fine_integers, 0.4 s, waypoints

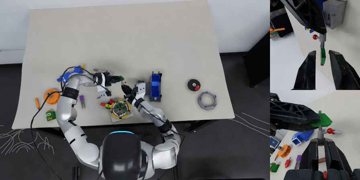R 326 17 163, 76 62 -20, 43 -71 -56, 8. L 356 39 179, 25 -74 -62, 12 66 -74, 18. Camera -10 -36 1051, 34 0 -94, -1 -100 -1
32628,1734,16292,-19811,-785,-12915,835,35623,3889,17924,11,26014,-11924,1813

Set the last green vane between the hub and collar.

32652,1710,16321,-19809,-762,-12925,0,35572,3819,17973,50,26016,-11913,0
